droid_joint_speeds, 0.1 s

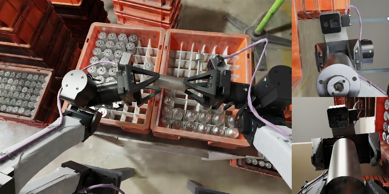R joints 3 86 36 48 -83 91, 288 -47 247, 6 100 0, -6 0 -100, 34. L joints -9 77 25 55 63 -90, 282 35 246, 31 -95 3, -4 1 100, 87. Camera 94 -15 666, 33 15 -93, 17 -98 -10

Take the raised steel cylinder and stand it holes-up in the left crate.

[0.00, -0.10, 0.05, -0.44, 0.00, -0.32, 0.80, 0.00, 0.02, -0.01, 0.07, 0.00, -0.04, 0.03]
